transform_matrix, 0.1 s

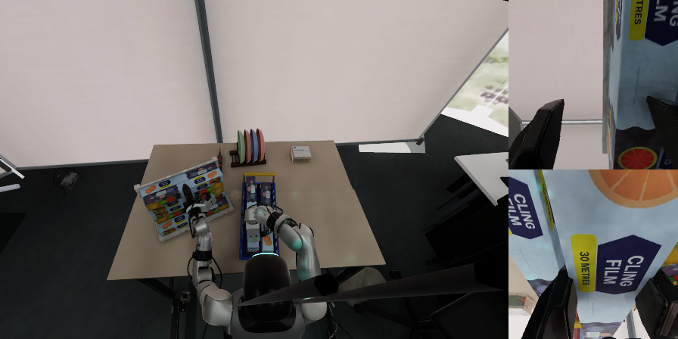R 330 31 156, 38 -1 -93, -1 100 -2, 37. L 417 294 243, 90 43 0, -1 1 -100, 61. Camera -87 48 1020, 62 -3 -79, -3 -100 2
right matrix: -0.926 -0.010 0.377 0.330 -0.017 1.000 -0.013 0.031 -0.377 -0.019 -0.926 0.156; gripper: 0.037
left matrix: 0.434 -0.008 0.901 0.417 -0.901 0.011 0.434 0.294 -0.013 -1.000 -0.003 0.243; gripper: 0.061

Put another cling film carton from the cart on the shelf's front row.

right matrix: -0.926 -0.130 0.356 0.300 -0.125 0.991 0.036 0.039 -0.357 -0.011 -0.934 0.167; gripper: 0.026
left matrix: 0.432 -0.019 0.902 0.422 -0.902 0.004 0.432 0.299 -0.011 -1.000 -0.015 0.240; gripper: 0.062
